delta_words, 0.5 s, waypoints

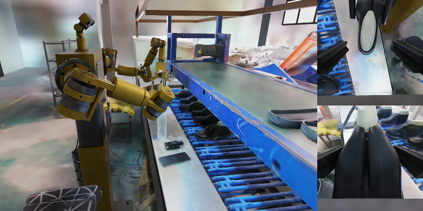R -2 503 1421, 18 49 85, 98 0 -21, 91. L 2 429 1503, -8 92 -39, -100 -6 6, 90. Camera 644, 0 34 94, 100 0 0

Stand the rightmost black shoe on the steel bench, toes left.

R right 0 tipaway 0 close 41 L right 3 up 14 near 14 tipnear 3 cw 9 tipright 3
